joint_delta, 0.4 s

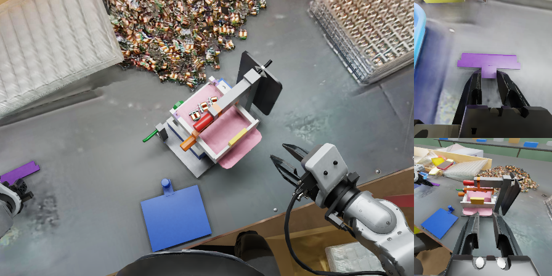R joints 12 -59 -14 -47 58 34 15, 241 -119 177, 66 64 -40, 70 -71 2, 22. L joints 11 57 25 4 -70 53 18, 204 408 12, 48 29 -83, 49 -87 -2, 26. Camera 107 3 718, 28 0 -96, 2 -100 0

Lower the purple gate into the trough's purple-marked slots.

R449538681613126247608499 L567494588377434543535474
